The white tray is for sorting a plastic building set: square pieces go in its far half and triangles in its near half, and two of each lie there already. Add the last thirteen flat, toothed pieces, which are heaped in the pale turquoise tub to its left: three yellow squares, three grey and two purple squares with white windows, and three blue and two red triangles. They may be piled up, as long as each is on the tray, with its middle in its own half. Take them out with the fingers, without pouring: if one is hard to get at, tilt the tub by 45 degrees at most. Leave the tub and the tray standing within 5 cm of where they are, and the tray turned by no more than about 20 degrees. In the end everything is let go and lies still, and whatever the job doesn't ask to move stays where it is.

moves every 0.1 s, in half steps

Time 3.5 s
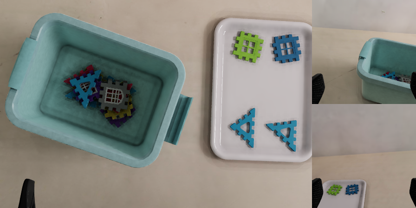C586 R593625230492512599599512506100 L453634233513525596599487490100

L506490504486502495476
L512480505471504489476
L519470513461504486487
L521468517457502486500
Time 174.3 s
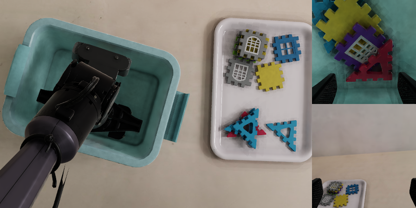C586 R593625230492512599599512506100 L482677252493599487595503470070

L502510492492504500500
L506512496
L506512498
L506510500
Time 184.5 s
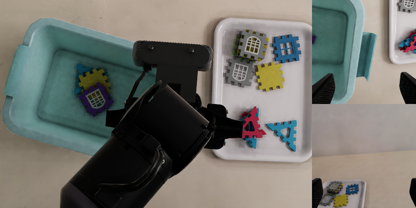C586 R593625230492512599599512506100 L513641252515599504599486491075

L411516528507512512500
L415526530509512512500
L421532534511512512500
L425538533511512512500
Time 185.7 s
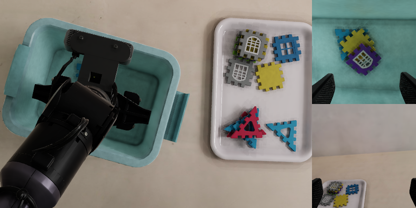C586 R593625230492512599599512506100 L485662260500599514597504478075

L490538510506504506500
L492536508506504504500
L494538506504502504500
L496528504
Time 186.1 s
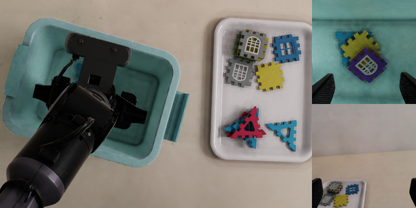C586 R593625230492512599599512506100 L484667261498599517597506477075

L496522506
L498522504
L498524504
L498526502502502502500
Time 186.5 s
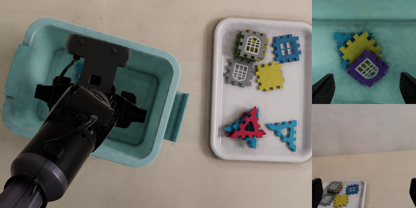C586 R593625230492512599599512506100 L484670261498599517597506477075

L498524504
L498522504
L498516502
L498512502
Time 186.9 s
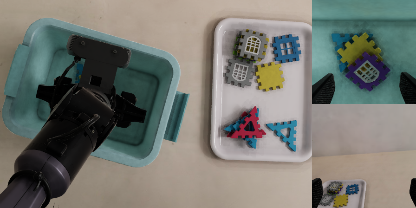C586 R593625230492512599599512506100 L484672261498598517597506477075

L498508502
L498508502
L498508502
L498508502
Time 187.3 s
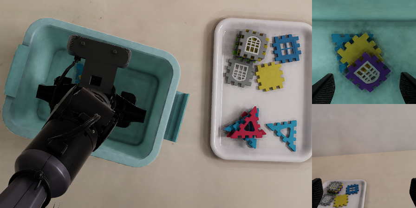C586 R593625230492512599599512506100 L484672261498598518597506477075

L498506500
hold
hold
hold
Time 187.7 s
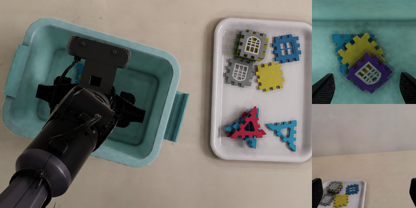C586 R593625230492512599599512506100 L484673262497598518597507477075

hold
L502510498
L502520498502502500500
L502524498
L504516498
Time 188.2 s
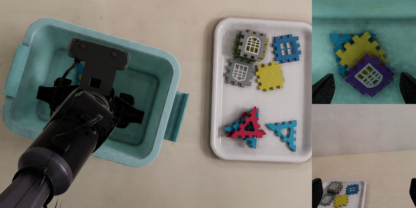C586 R593625230492512599599512506100 L483676261497598518597507477075

L504512500
L504512500
L504516498
L504518498
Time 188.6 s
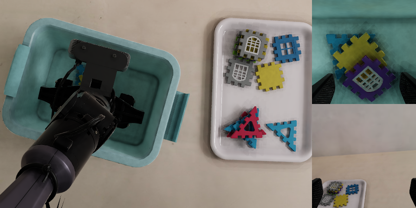C586 R593625230492512599599512506100 L483678261497598519597507476075

L504514498
L504508500
L504502500
hold
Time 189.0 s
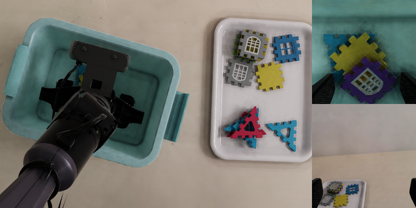C586 R593625230492512599599512506100 L483679261497598519597507476075

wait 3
L502500498500500498494
L502500498500500498494
L502498500500500498488
L500498500500500500488
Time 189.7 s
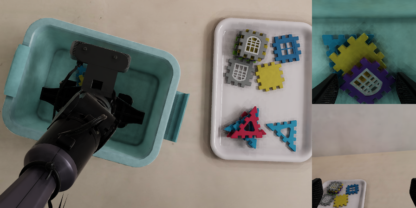C586 R593625230492512599599512506100 L484679261498598519597507476064

L500498498500500500488
L500498498500500500488
L500498500500500500494
L500498500500500500494
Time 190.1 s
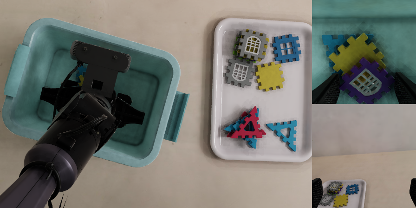C586 R593625230492512599599512506100 L484679261498598519597507476062

L498480504500500500494
L498460506500502498504
L509418516502506494500
L519384525502508492500
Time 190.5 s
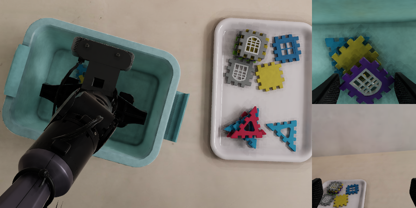C586 R593625230492512599599512506100 L485672263500598520596505473062

L537368530503514488500
L549366530503518484500
L569382529503522484500
L588394532503524482500
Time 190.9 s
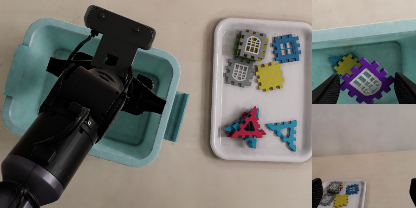C586 R593625230492512599599512506100 L495652269511597522593498463062

L591424528505522486500
L591452522503520488500
L585474518502518492500
L559486513500514494500
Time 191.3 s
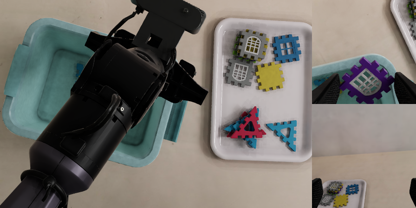C586 R593625230492512599599512506100 L509644273520595524588493453062

L561494513502512496500
L569500517504512496500
L583502520506514494500
L563502515504510496500
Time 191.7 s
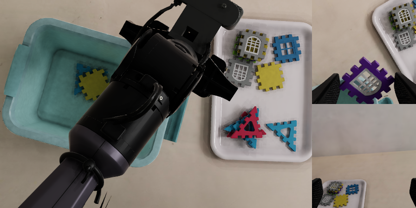C586 R593625230492512599599512506100 L520644276524594524584492447062

L565506517506510496500
L573510519506510494500
L585516522508512494500
L565510519508510494500
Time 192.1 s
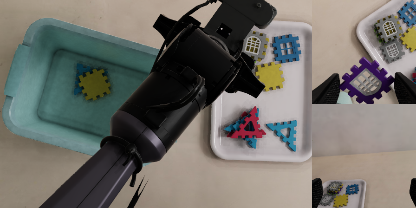C586 R593625230492512599599512506100 L531648278527593524581492441062

L565512519510510494500
L571516521510510494500
L585522524512512491500
L565516519510510494500
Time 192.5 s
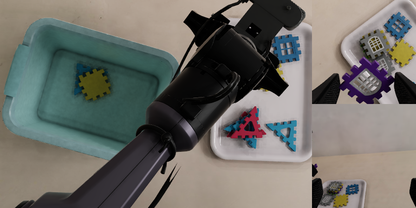C586 R593625230492512599599512506100 L542652280531592525577492437062

L565518519510510494500
L569520521510510492500
L581524522512512491500
L563518515510510494500
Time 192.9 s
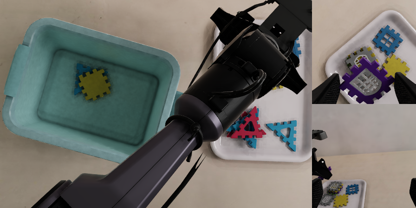C586 R593625230492512599599512506100 L552658282535590527573492432062

L563522513510510492500
L567528515510512492500
L573532517512512489500
L561526511508510492500
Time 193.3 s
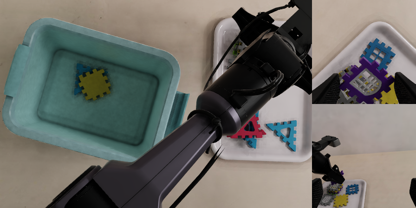C586 R593625230492512599599512506100 L562664283539588528568493427062

L548526510506508492500
L538522510506506494500
L533520511506504494500
L528518507506504494500
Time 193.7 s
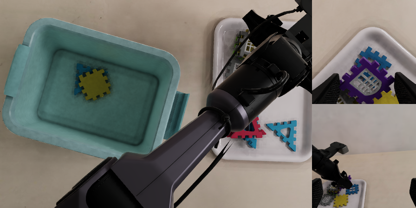C586 R593625230492512599599512506100 L567670284541587528566493425062

L526512507506504494500
L522506507504502494500
L520502507504502494500
L520502507504502494500
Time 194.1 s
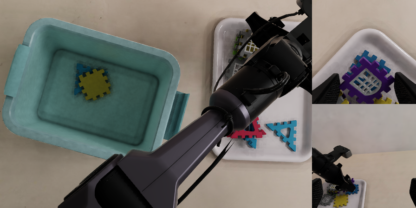C586 R593625230492512599599512506100 L569674284542586528564493424062

L520502507504502494500
L520502507504502494500
L516498505
L512494505
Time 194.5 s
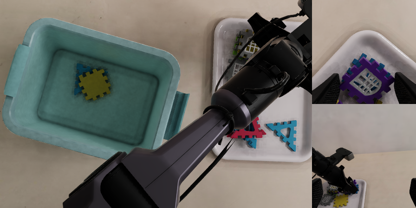C586 R593625230492512599599512506100 L571676285543586528564493423062

L510488506
L510488506
L508490506
L506492504
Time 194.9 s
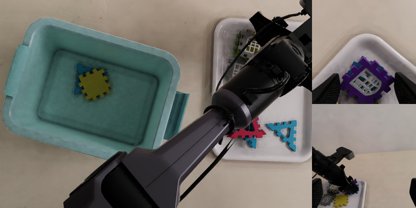C586 R593625230492512599599512506100 L571675285544585528564493423062

L504494502
L502496502
hold
hold
